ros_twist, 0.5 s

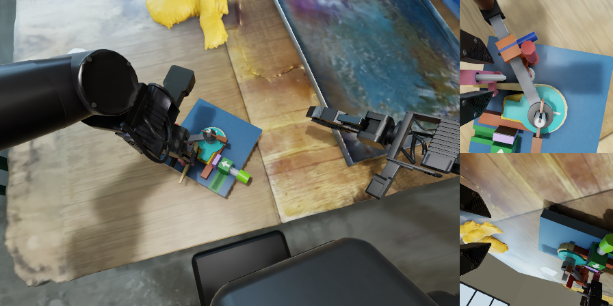R 386 -227 170, 68 56 -47, 7 60 80, 33. L 385 112 111, 4 -3 -100, -55 -83 0, 37. Camera 170 38 709, 31 -8 -95, -25 -97 0

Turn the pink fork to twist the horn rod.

right_twist: {linear: {x: 0.000, y: 0.000, z: 0.000}, angular: {x: 0.00, y: 0.00, z: 0.00}}
right_gripper: {position: 0.034}
left_twist: {linear: {x: -0.001, y: 0.000, z: -0.006}, angular: {x: 0.00, y: 0.00, z: 0.00}}
left_gripper: {position: 0.037}
